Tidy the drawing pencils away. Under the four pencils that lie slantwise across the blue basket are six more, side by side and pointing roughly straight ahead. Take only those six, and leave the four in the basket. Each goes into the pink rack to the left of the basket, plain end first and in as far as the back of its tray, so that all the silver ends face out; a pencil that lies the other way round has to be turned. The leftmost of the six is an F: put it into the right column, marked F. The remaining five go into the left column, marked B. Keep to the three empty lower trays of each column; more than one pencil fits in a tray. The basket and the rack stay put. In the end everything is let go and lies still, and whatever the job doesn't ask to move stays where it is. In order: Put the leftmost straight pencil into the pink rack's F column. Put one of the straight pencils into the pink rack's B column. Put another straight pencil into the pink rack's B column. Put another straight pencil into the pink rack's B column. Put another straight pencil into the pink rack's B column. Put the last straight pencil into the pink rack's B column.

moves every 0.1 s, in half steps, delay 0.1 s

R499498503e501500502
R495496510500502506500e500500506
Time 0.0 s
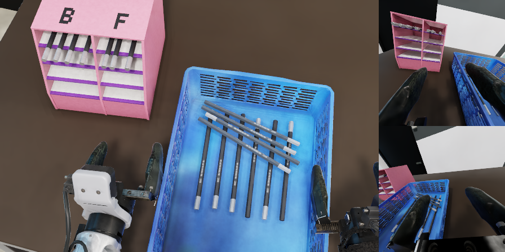C563 R553654310496512599600503504072e540648221 L478658321519509598596476484071e456654232

R490490520503504514500e503498514
R482486532502506525500e504498522
R473488539500506530500e506496530
R467492544496506536500e506494534
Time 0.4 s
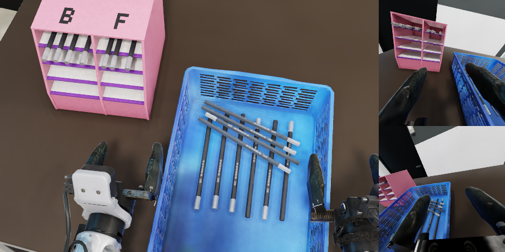C563 R552652314498510599599511501072e541648224 L478658321519509598596476484071e456654232

R455498546492504537500e505492538
R446504545484504539500e506490542
R432514543477500538500e505488545
R422522536470498536500e504484547
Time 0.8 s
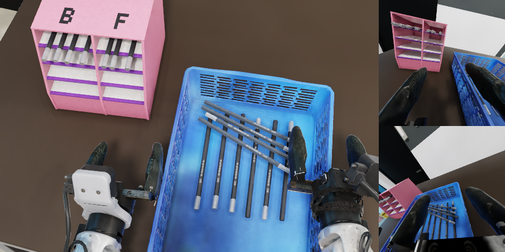C563 R544651322500515599595532495072e542646231 L478658321519509598596476484071e456654232

R414530526464494530500e504482547
R407534514457492524500e502480548
R405538502453488517500e501478546
R407542490452486508500e499476545
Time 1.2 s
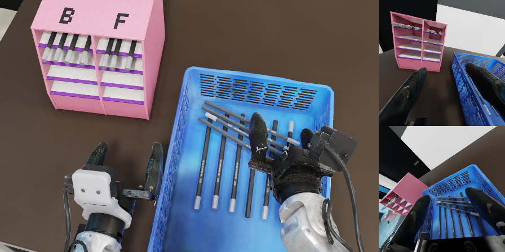C563 R530655327494535593588545489072e542643239 L478658321519509598596476484071e456654232

R414542479452484502500e498474543
R424538470454484495500e497474539
R434534464456482490500e498474537
R448528461461484486500e497476533
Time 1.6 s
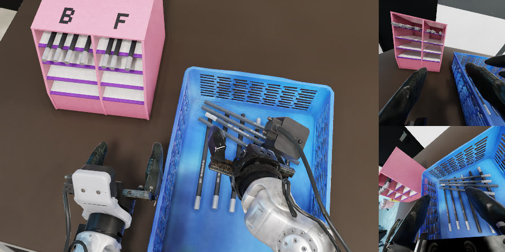C563 R515662323487562577590540484072e542638247 L478658321519509598596476484071e456654232

R461524463467486486500e497478527
R474518469474488486500e497482522
R483510476481490488500e498486518
R492504488488494491500e498490511
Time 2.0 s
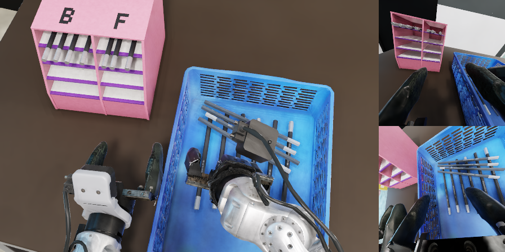C563 R510666317487576564595529485072e542635251 L478658321519509598596476484071e456654232

R494498496495498498500e498494507
R499496503
R499492504
R500490506
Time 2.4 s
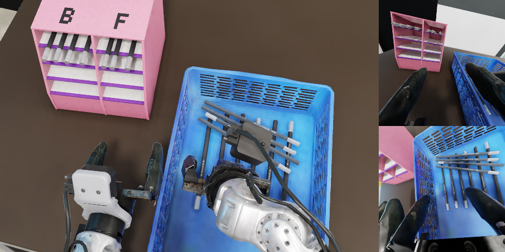C563 R509667315488578562595527485072e542635252 L478658321519509598596476484071e456654232

R500490506
R500492506
R501494504
hold
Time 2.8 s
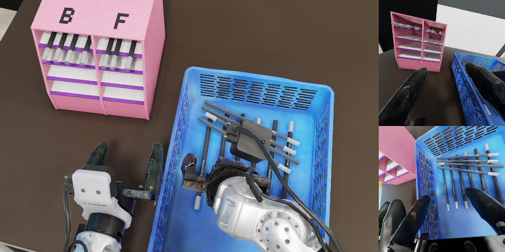C563 R509666316488577562595527485072e542634252 L478658321519509598596476484071e456654232

hold
hold
R494516500500498500460 L500500500500500500460
R488532502500500500460 L500500500500500500460
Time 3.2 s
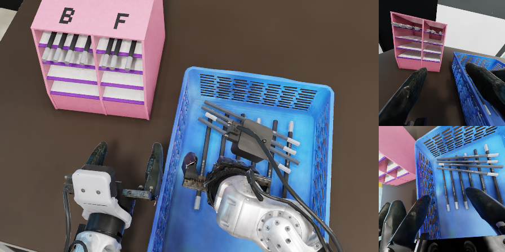C563 R509666316487577562595528485057e541635252 L478658321519509598596476484057e456654232

R488546502499500498463 L500500500500500500467
R490552501499502498482 L500500500500500500486
R492554501499502498493 L500500500500500500495
R490554501
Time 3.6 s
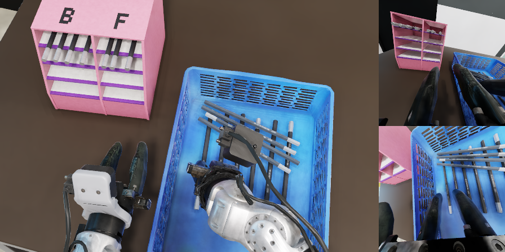C563 R506673317487577562595528485020e539635252 L478658321519509598596476484025e456654232

R492550501
R493548498
R495540498
R495534498
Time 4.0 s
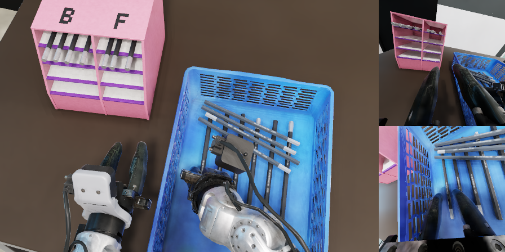C563 R504680317487577562594529484020e536637252 L478658321519509598596476484024e456654232

R497526497
R499520496
R501514496499498496481
R502514493496498495481
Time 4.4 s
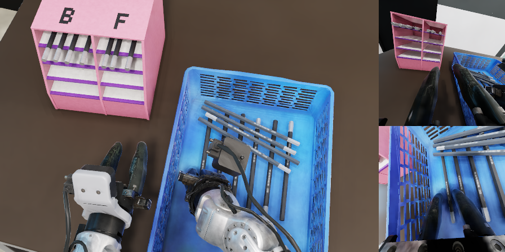C563 R504683318487576563594529484013e534637252 L478658321519509598596476484024e456654232

R499512492497496497494
R499510492497496497495
R499500492497496497495
R499492492
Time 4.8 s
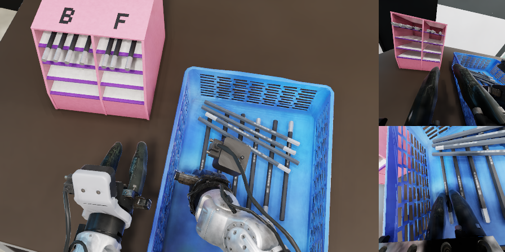C563 R504683318488577563594529484006e534636253 L478658321519509598596476484024e456654232

R498472494482498502495
R499454498466500506495
R501448502457502509495 L510490492501506502500
R499458496451502511495 L517482483501512502500
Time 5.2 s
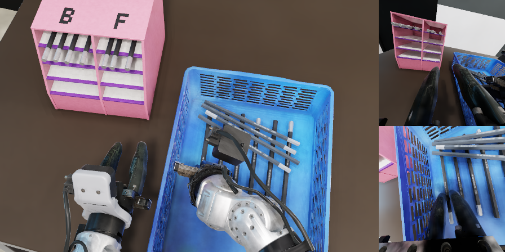C563 R504677318488584553595525482006e534633256 L478658321519509598596476484024e456654232

R495470474470508523495 L527476475499518504500
R496478453489514534495 L533476473499520503500
R495462474512518534495 L539478471499520503500
R496438508526520527495e500546458 L541482471499518503500
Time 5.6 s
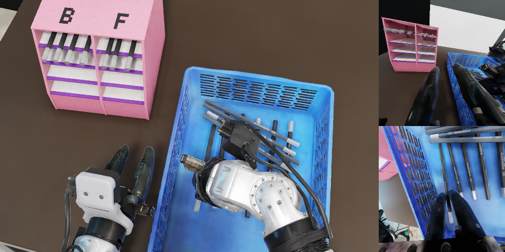C563 R504674312479590539590533472006e535631257 L482654317527510596594478475024e454653230

R507432525533526520495e488538466 L542484468497518503500
R523434528533530516495 L542486468498518505500
R536434530533532516495 L541488466498518507500
R537436525532530518495 L541490466498518505500
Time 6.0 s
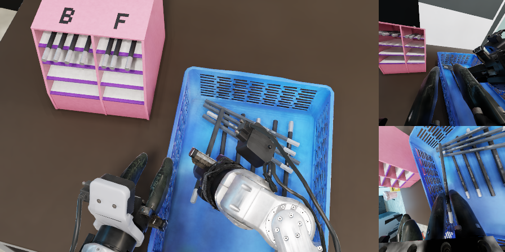C563 R505665314474579556580550467006e535638250 L489651312537511592592479466024e453652229

R537442525530528519495 L537490468498518505500
R537448525527524516495 L532492472498516505500
R531456523524520513495 L526494476498512505500
R520472514515512507495 L516498484499508503500
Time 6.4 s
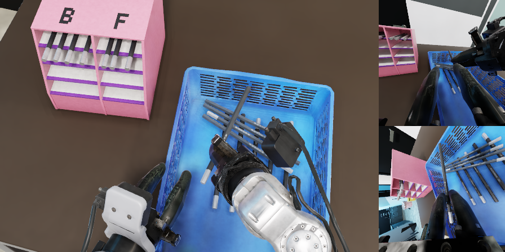C563 R510656318476566571569563464006e536641246 L495649307546513588588481457024e452652228

R504476505511510507495 L512500487499506503500
R496476501509510507495 L511500488499506503500
R493476498510510509495 L512498487499506503500
R491478499509508507495 L511500488499506503500
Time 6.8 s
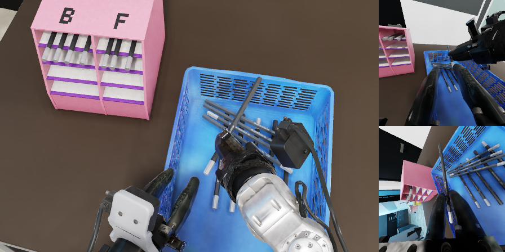C563 R511652319478561577564568464006e535642245 L498649305549514586587481454024e452652228

R491480499508506506495 L509500490
R493486498506504504495e494502496 L506500492e494500502
R493486498506504504495 L506500492499504503500
R493490498e503502497 L504500494e496500501
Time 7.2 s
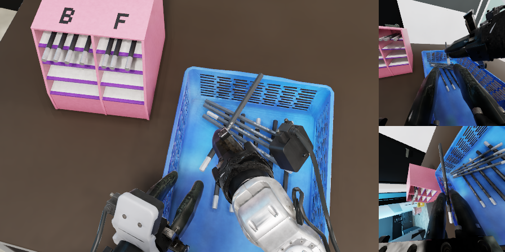C563 R510650319479557579560572465006e533643244 L499648304550514585586482452024e451652228

R493488498505504502495 L508500493
R490490497505502502495 L508500493
R491490499 L506498494
R496494499
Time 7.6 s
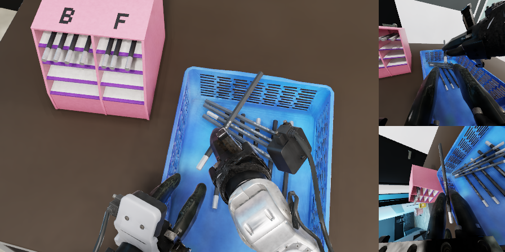C563 R510648319480555581559573465006e533643244 L500648303552515584585482451024e451652228

R496496499
R496496499
R496496499
R497496499
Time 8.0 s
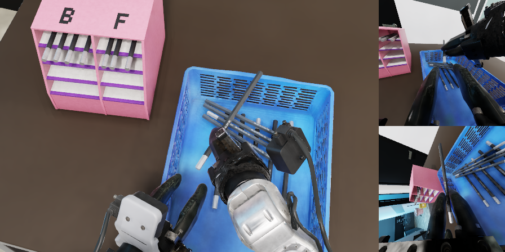C563 R509648319480555581559573465006e533643244 L500648303552515584585482451024e451652228

hold
hold
hold
hold
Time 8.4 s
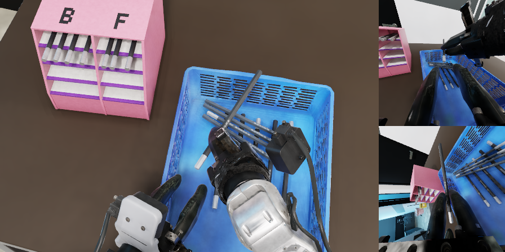C563 R509648319480554582558574466006e533643244 L500648303552515584585482451024e451652228

L503500516504504499500
L508500529506508498500
L513502536504506499500
L516504535
L514504527
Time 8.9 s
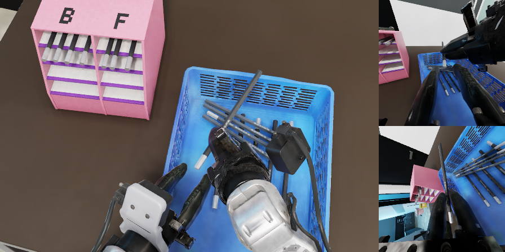C563 R509648319480554582558574466006e533643244 L502648307555512583583484447024e452653232

L510506522
L505506513
L503502509
L502500506499500498476
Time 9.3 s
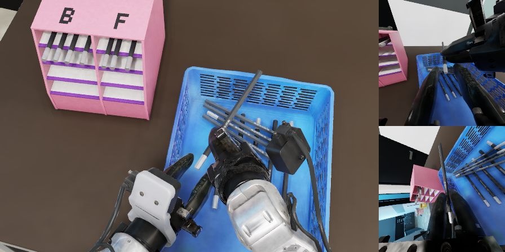C563 R509648319480554582558574466006e533643244 L504648310555513583583484447024e454654236

L502500506499500498476
L501500504499500498490
L503498503499500498494
R500500500501500502514 L501498504499500498494
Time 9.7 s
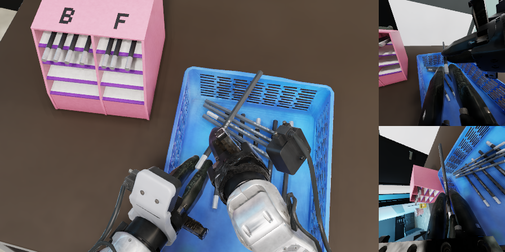C563 R509648319480554582558573465006e533643244 L504648311554513583584484448006e454654236

R500500500501500502514 L501498502499500498494
R502496495500500500510 L497500499
R507490489 L490502497
R514482480497498499500 L475506490503494501494
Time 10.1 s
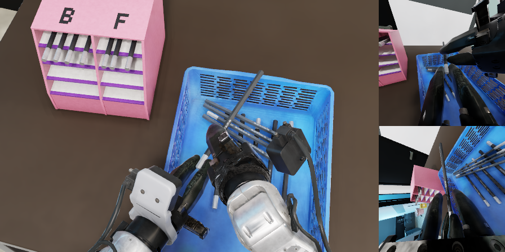C563 R509647319480554582558574466019e533643243 L504649311554513583584483448006e454654236

R521476476496498495500 L462506484503488503494
R517482483492490488500 L450506479504484505494
R513492493488486479500 L446504479507482508494
R506502506484482472500 L443504476505482509494
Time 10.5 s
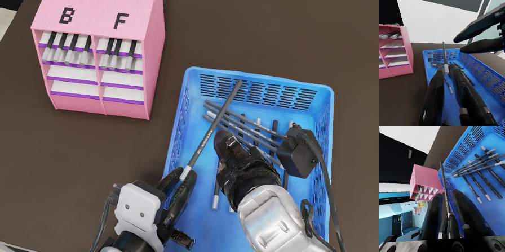C563 R512643316479558579565568467019e536641246 L496652306547516587588484455006e451652228

R504512511479482469500 L441502476505482509494
R496516514476482468500 L441502476505482509494
R492522513475482466500 L441502476506482511494
R483532512475486464500e470466542 L440502474504484511494
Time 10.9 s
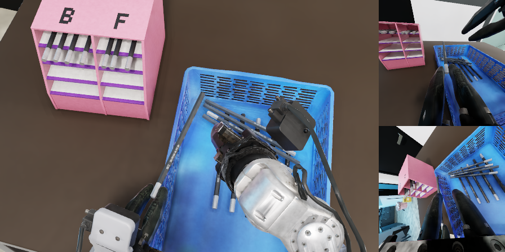C563 R511644318483568571579553468019e537636252 L487654302538517591592488463006e448648220

R475540513476490462500e456468537 L440502474503484509494
R476554511481496458500 L439504477503482509494
R484564510486500454500 L438504481504482511494
R492576503495496455500 L438506492504482511494
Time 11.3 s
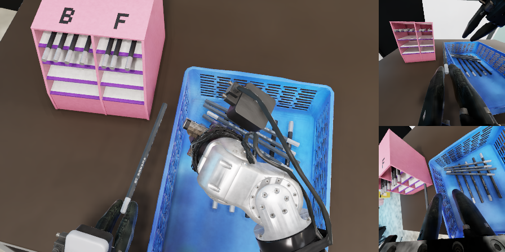C563 R505651319494580560590530469019e532631258 L477656298528519594596492473006e445643213

R507576502502494459500 L441510502503484509494
R513558502504494469500 L455508503503488508494
R519546500503492478500 L464508506501490504494
R524538496504492486500 L470508506501492504494
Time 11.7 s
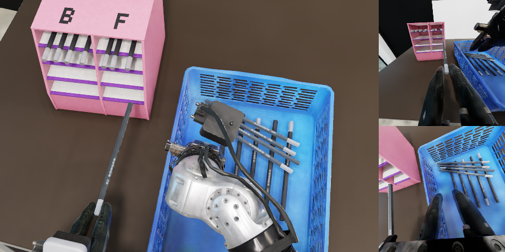C563 R504663319508580560596510474019e529632258 L469657298519517597598497481006e445641211

R526534495502492489500 L475506507501492504494
R520522497503492490500 L480504505499494504494
R515516499504494492500 L483504506
R515516499502496493500 L485504505499496503494
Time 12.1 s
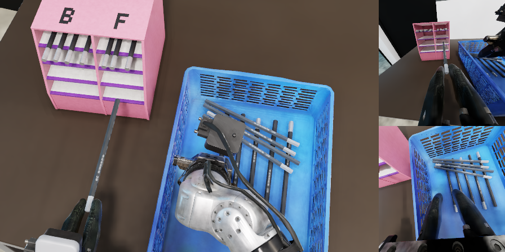C563 R508669318510579561598504479019e531634256 L466657299515517597599499485006e445642211

R515512501502496495500 L486504503
R517512500502498495500 L487506500
R517514500502498495500 L486506503499496503494
R515512501502498495500 L486504503
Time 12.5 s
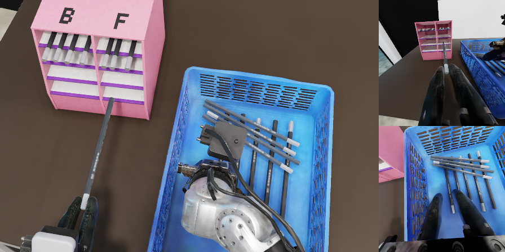C563 R509672317510578562598502482019e533635254 L464658300514517598599499486006e444642212

R511506502 L490502501
R510502503 L493502498
R510498503 L495502498
R510498503 L495502498
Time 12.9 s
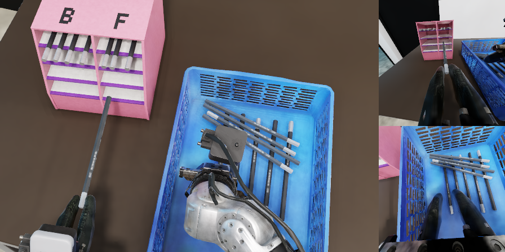C563 R510673317510578562599501484019e533635254 L463658301513517598599499487006e444642212

R508498504 L495502498
R508498504 L495502498
R508498504 L496500499
R507500502
